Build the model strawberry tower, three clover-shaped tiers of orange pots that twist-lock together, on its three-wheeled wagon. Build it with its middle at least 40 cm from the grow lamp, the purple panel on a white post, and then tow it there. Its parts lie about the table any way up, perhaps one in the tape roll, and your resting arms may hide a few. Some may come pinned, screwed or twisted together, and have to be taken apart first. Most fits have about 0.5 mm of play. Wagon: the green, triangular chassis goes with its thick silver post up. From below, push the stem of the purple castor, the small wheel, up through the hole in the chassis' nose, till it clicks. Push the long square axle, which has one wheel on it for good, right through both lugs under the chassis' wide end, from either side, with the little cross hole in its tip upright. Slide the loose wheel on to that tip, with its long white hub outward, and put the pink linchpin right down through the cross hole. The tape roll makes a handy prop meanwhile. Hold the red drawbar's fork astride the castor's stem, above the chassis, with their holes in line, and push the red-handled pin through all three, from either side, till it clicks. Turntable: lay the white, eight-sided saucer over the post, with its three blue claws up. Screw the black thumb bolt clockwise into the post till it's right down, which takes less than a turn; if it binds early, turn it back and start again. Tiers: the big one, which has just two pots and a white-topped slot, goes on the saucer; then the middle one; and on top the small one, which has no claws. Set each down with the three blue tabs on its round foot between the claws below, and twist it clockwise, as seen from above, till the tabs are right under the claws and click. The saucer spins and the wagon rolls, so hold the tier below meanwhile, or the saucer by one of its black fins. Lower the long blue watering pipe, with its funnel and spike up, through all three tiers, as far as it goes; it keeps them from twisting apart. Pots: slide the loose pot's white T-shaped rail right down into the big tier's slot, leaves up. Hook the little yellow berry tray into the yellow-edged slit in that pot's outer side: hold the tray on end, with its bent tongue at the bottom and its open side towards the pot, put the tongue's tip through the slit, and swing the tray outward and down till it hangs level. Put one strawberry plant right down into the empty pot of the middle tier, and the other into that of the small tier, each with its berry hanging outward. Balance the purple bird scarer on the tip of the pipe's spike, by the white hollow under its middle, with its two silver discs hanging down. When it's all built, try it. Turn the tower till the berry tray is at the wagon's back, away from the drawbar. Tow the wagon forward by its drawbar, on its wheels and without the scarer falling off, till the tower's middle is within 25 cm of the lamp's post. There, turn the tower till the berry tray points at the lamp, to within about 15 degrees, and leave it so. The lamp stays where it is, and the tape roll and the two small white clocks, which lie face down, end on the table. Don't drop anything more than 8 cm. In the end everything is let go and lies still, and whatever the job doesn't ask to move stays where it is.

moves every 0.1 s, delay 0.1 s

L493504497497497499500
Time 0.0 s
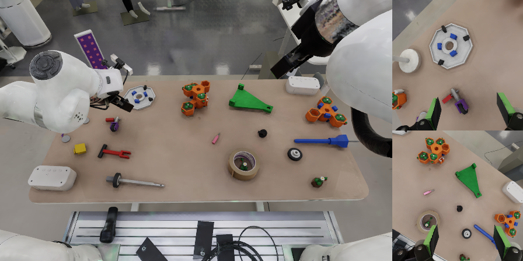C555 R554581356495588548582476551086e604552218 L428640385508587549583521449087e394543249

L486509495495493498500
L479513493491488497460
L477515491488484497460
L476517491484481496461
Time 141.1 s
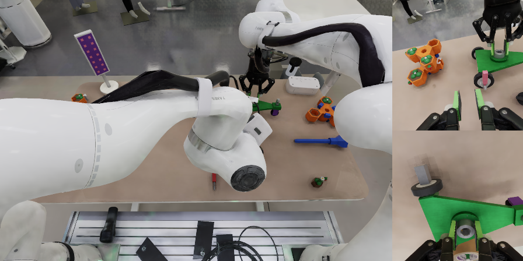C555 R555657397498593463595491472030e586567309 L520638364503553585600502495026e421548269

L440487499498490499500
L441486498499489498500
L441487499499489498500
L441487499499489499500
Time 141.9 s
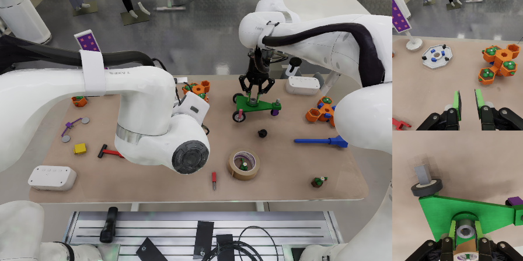C555 R555657397498593463595491472030e586567309 L471626366477555580596499528026e387543264

L441486499499489500500e466504481
L441486499500489500500e469505478
L441487499500489501500
L443488499500490501500
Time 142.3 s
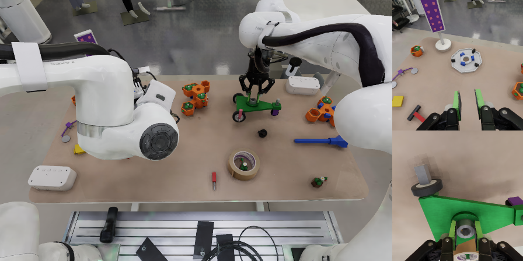C555 R555657397498593463595491472030e586567309 L446620366464555575590500544026e373546257

L443487499500490501500
L441487500500491502500
L441486500501491502500
L444487501501492501500e483512472
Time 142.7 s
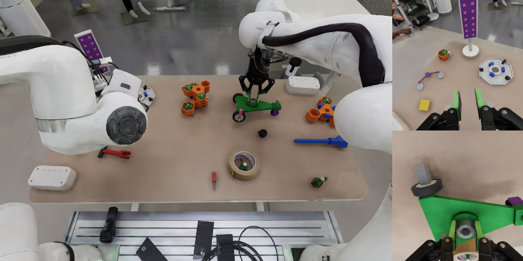C555 R555657397498593463595491472030e586567309 L421613367452553569582501557026e362550249

L447488501500493501500e487511471
L456490501500495502500
L464492500500497501500
L474495500500498501500
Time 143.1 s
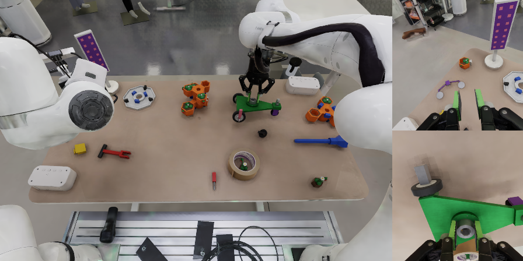C555 R555657397498593463595491472030e586567309 L402609367445552565577503563026e356554240

L478496501500498500500
L490498501
L498501501
L501501501
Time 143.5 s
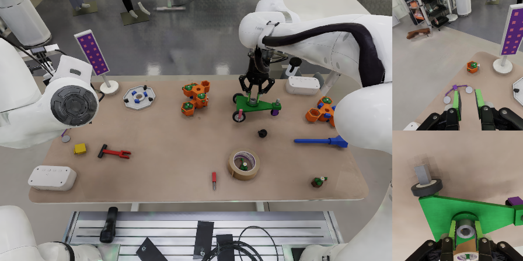C555 R555657397498593463595491472030e586567309 L396607367443552564576503565026e354556237

hold
hold
hold
hold
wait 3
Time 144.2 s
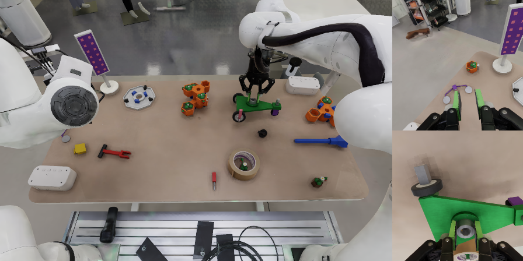C555 R555657397498593463595491472030e586567309 L397608367443552564576503565026e354557237

R493493494500496500490
R486486489499492500490
R479476479499485500490
R479473475498480500490
R491476469498477501490
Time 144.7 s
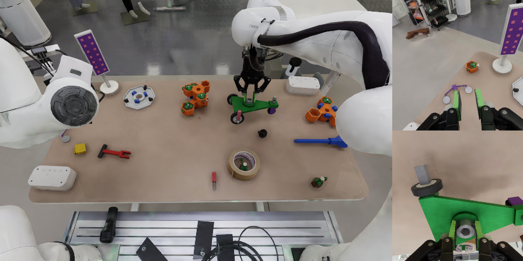C555 R548648390504592462599493492030e585563304 L397608367444552564576503565026e354557237

R503481464498475501490
R519490465499474501490
R525496466499473501490
R518501468499473502490
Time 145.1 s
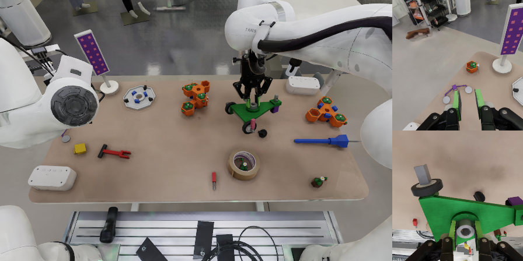C555 R552642375516591463595495530030e586556294 L397608367443552564576503565026e354556237

R510502467499472502490
R488500474500471503490
R474500482500471503490
R464501493499472503490
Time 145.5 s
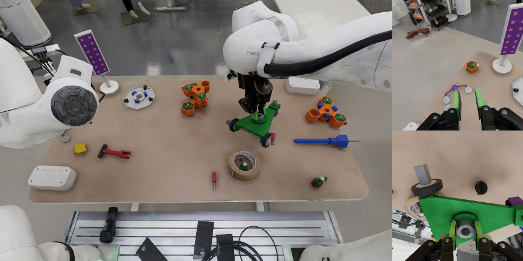C555 R548643364525592471574501567030e587551284 L397608367443552564576503565026e354556237

R466501497499472502490
R466500500499471503490
R465500499500471504490
R465500498500472504490
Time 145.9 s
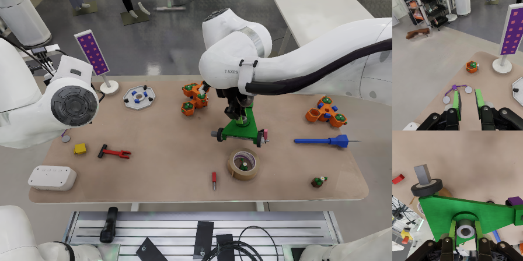C555 R533643362531593482540505592030e583551283 L397608367443552564576503565026e354556237

R465500498500471504490
R464501498500471505490
R463500499500472505490
R464500499500472505490
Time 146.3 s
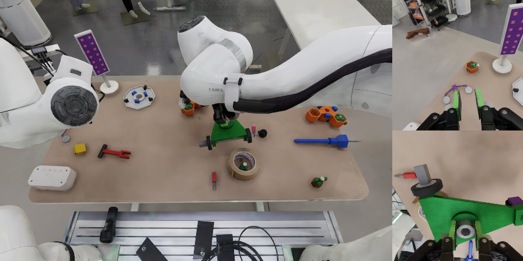C555 R518643361528596494498507600030e580551282 L397608367443552564576503565026e354556237

R463501498500472505490
R460502496501473506490
R460502495501473506490
R460505491501474506490
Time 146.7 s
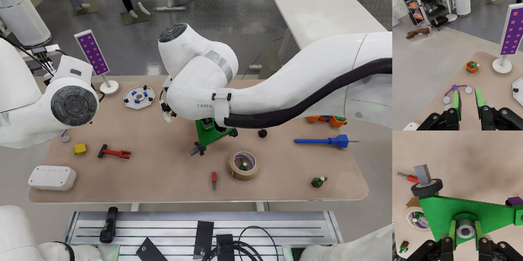C555 R502644359520598505458504590030e578552281 L397608367443552564576503565026e354556237

R460506488501475506490
R463511485501477505490
R466515483501479505490
R476521487501484504490
